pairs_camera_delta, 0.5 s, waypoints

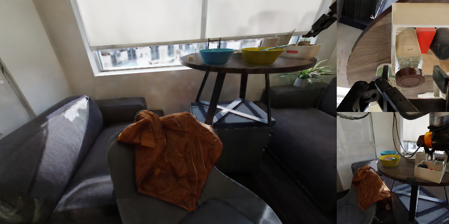R 771 -413 733, -20 56 80, -88 26 -40, 64. Camera 144, -5 -87 -49

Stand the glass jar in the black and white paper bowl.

position x=-1 y=+16 z=+14 rotation rx=+1.2 ry=+0.9 rz=-0.2 grip=+1
